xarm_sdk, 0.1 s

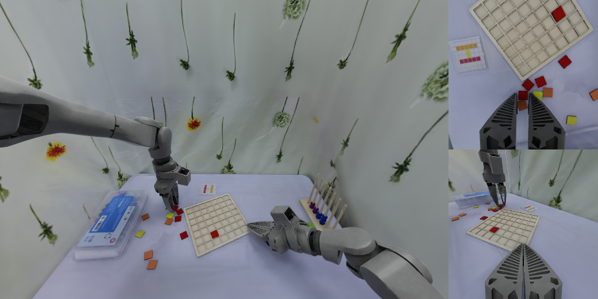R 273 -70 21, 57 60 -57, 73 -69 1, 0. L 381 249 17, 0 0 -100, -98 21 0, 30. Base. Camera -118 25 590, 86 0 -50, 0 -100 -1
right.set_servo_cartesian([273.4, -70.4, 20.8, 179.5, -55.6, 47.0])
right.set_gripper_position(0)
left.set_servo_cartesian([381.1, 249.1, 17.4, -179.9, 0.0, -102.0])
left.set_gripper_position(215)
base.move(0.0, 0.0, 0.0)

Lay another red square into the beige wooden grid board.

left.set_servo_cartesian([380.8, 249.3, 15.4, -179.9, 0.0, -102.0])
left.set_gripper_position(222)
